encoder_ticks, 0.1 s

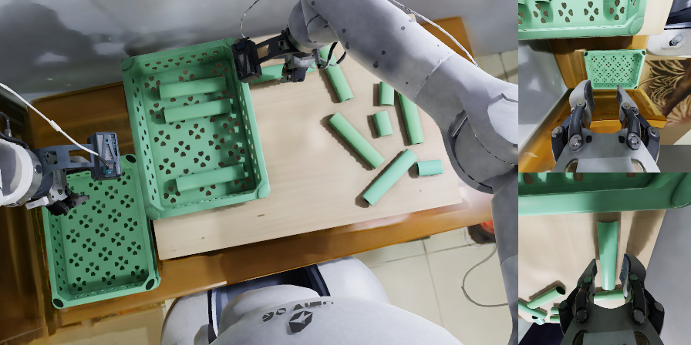R joints -20 -74 1 -46 -34 -54 53, 530 -89 255, 0 24 -97, 100 0 0, 42. L joints 13 -20 5 -106 30 -52 -49, 361 295 367, 0 -21 -98, -100 1 0, 40. Camera 201 27 1153, 15 -3 -99, -20 -98 0
1816,1203,2058,1527,1667,1430,2653,42,2199,1823,2108,838,2393,1452,1486,40

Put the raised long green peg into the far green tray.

1816,1203,2058,1527,1667,1430,2653,0,2199,1823,2108,838,2393,1452,1486,40
